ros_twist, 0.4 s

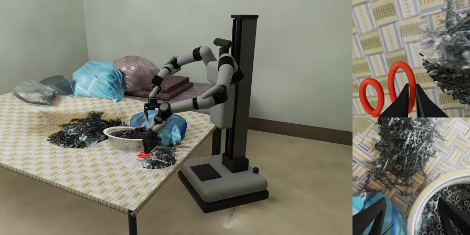R 436 -38 188, 13 54 -83, 98 -19 3, 63. L 556 241 111, 29 -10 -95, -84 -50 -20, 8. Camera 930 1693 850, -33 -88 -34, -94 35 0

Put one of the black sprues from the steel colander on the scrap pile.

right_twist: {linear: {x: 0.001, y: -0.004, z: 0.006}, angular: {x: 0.00, y: 0.00, z: 0.00}}
right_gripper: {position: 0.064}
left_twist: {linear: {x: 0.091, y: -0.051, z: -0.085}, angular: {x: -0.01, y: 0.01, z: 0.18}}
left_gripper: {position: 0.000}
